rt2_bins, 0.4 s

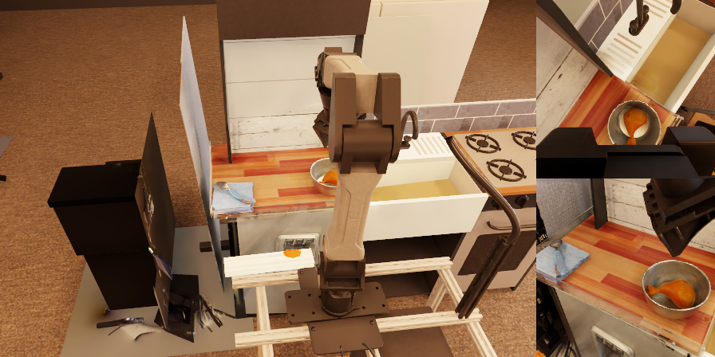R 343 -58 126, 33 -32 -89, -82 -57 -9, 30. Camera -415 188 711, 75 -9 -66, -12 -99 0

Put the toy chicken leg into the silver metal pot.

0 128 128 128 128 128 128 153
